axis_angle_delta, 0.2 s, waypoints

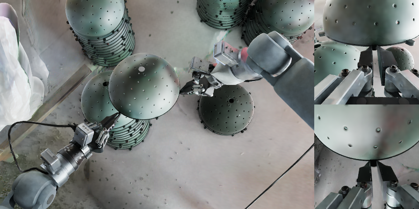R 448 -8 363, -18 58 -79, 98 2 -21, 10. L 337 165 369, 83 -50 -27, -46 -87 18, 7. Camera 145 10 1332, 25 5 -97, 19 -98 0

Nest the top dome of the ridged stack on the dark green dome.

right position: -1.0 -5.2 0.8; rotation: 0.13 -0.76 -0.64 0.8; gripper: 0.0
left position: 0.3 -3.8 0.3; rotation: 0.07 -0.51 -0.86 4.5; gripper: 2.4
